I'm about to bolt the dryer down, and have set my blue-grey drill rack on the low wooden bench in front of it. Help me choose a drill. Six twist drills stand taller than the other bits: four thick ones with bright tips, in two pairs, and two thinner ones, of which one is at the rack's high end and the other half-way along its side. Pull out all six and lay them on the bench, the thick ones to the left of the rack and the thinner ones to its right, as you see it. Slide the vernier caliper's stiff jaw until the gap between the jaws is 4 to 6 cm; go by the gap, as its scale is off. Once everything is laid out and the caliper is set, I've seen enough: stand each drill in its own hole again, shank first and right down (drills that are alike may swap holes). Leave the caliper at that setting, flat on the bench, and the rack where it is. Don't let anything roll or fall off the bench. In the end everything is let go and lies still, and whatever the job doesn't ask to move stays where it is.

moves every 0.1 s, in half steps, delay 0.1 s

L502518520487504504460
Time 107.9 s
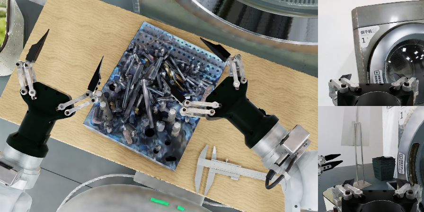C578 R506670304428502570570502572097e567704168 L465660307543476587590514459097e401677157

L505536542472510511460
L502532547471512513460e414506579
Re518494498 L499532544473512513462e417504583
R520512492490504488460e542484495 L497534537471512515474
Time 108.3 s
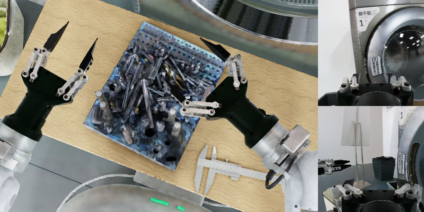C578 R506669304429502570570502571097e569703168 L466669315551500586586510449043e391678167

R539524484480506477460 L492530534471510515487
R553518475478508476460 L487522525473510515500
R558518471478510476460 L484518517473510515500
R561516466478508476472e696362483 L480516508472508517500
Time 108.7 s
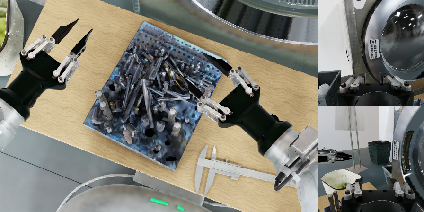C578 R515674300435523572575504567045e583694166 L464676319556524579580506441030e380677182

R564528457476506470484e709316485 L480512502472508517500e430456570
R547532469484504476500 L487502500485506511500e435446547
R544526465483502480500 L483506493487504512500
R548520460478506482500e584360488 L479514481478506515500
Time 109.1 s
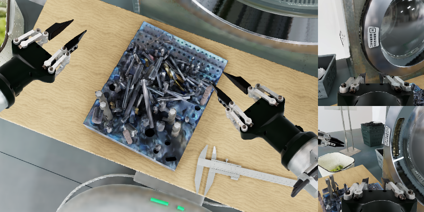C578 R524678294441541569577503564029e610669164 L461679318557542571577503436030e368668193

R553516467483506480500e569370487 L481504487483504514500e423384543
R550520457484504482500 L476508491486506515500
R551516455480506483500 L472514490481506514500
R554510458482506483500e531376480 L468512497482504516500e458380540
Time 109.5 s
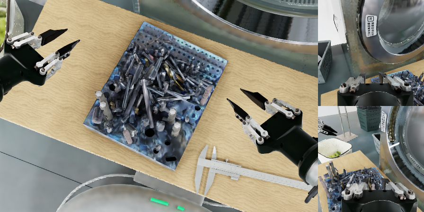C578 R533679287449556565579501561029e621648162 L457680315556556561574501432030e357649200

R536514474488504489500 L479508500490502509500e476418524
R528514477489504493500 L481504500494502508500
R526508475489504493500 L480506496492502507500
R530508474491504492500 L481502500492502507500
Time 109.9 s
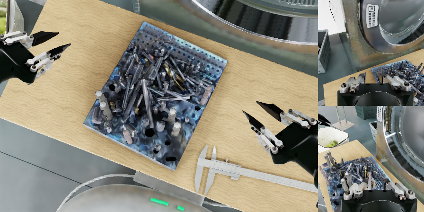C578 R540679282455564562581500559029e624633159 L453681314553563556572501431030e352634205

R521512474490502495500 L483504499494500506500e493446513
R517508480492502496500 L487502498495500506500
R516510483492504496500 L489502497495502506500
R512510484493502498500 L491502499
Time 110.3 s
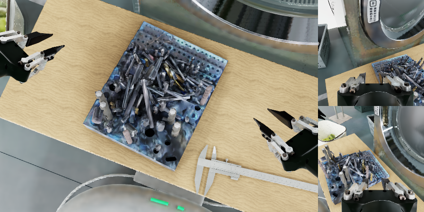C578 R543680279458568560581499558029e624625157 L451682313551568553572501430030e351626207

R512510484493502498500 L490502501497500503500
R514510485493502498500 L489502499495500504500e499466509
R513508488493502498500 L490500501e499464509
R507510489494502500500 L494500502
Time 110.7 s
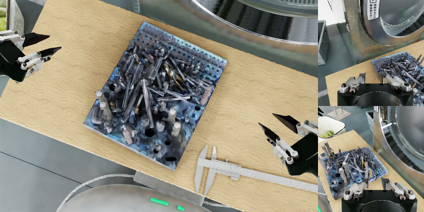C578 R545680277459570559581499558029e624621156 L449682313550570551571500430030e351622208

R504512492
R501506497
hold
hold
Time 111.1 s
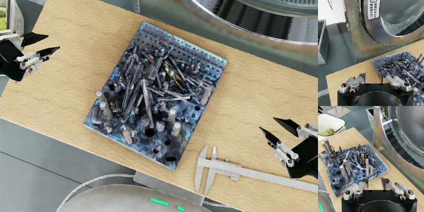C578 R545681276459571557582500558029e624619156 L449682313550570551571500430030e351620208

L503508484498514501491
L509516470498528501491
L506524458500530500494
L508526451500530500500
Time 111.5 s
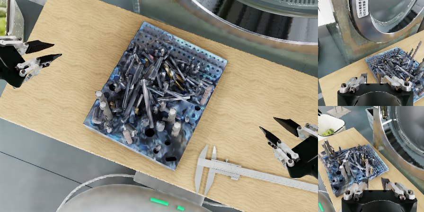C578 R546681276459571557582500557029e624619156 L451684308558570542559501419022e351618207

L504520467524550518500
L500508492552568534500
L497502499561572540500
L499502496563574539500e499516496
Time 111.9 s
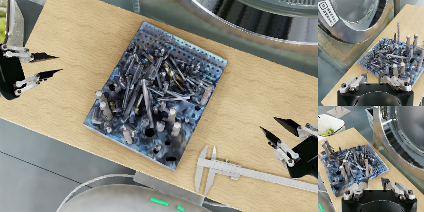C578 R546681276459571557582500557029e624619156 L451687305560570538515536408022e351617206

L503502495562574537500e500526494
L503500497559572536500
L503500497560574538500
L503498497562574537500
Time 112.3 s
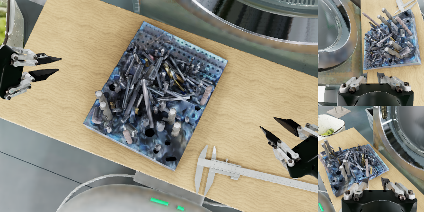C578 R546681276459571557582500557029e624619156 L450687305561571537455568443022e351619206

L503500497562572537500e500518494
L503500497562572537500e500522494
L505498496561574535500
L503498497561574535500
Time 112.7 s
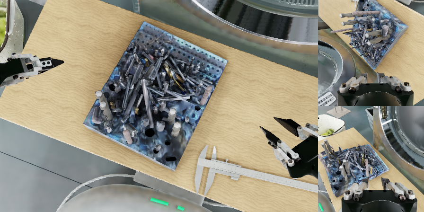C578 R546681276459571557582500557029e624619156 L451686305560571537422561512022e351621205

L503500497562574537500
L501500497563576539500
L503500495566580542500e499470504
L502502493570584543500e499460504
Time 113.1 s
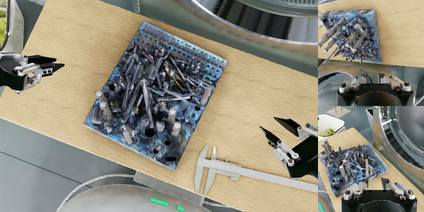C578 R546681276459571557582500557029e624619156 L451685306560570538430524568022e351622205

L510518463544572528500e499468498
L517532434517552514500
L507524456503522503500
L514526472500514500500
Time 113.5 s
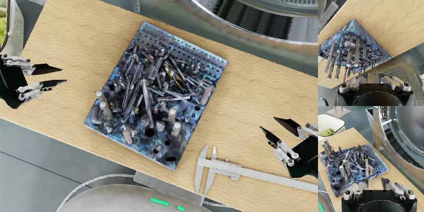C578 R546681276459571557582500557029e624619156 L453689299564571530458500591022e351618205

L522532476498518501500
L522534476497516499500e498516526
L514528483499512498500e498520515
L513520488499510498500
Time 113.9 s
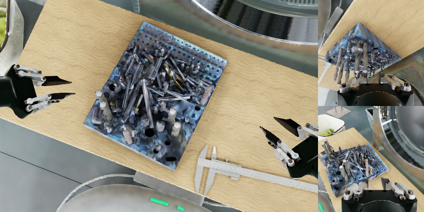C578 R546681276459571557582500557029e624619156 L457695294567571522468500595022e351619209

L511516495498510501500
L510514499498510501500
L509514501500510500500
L506516500500510500500
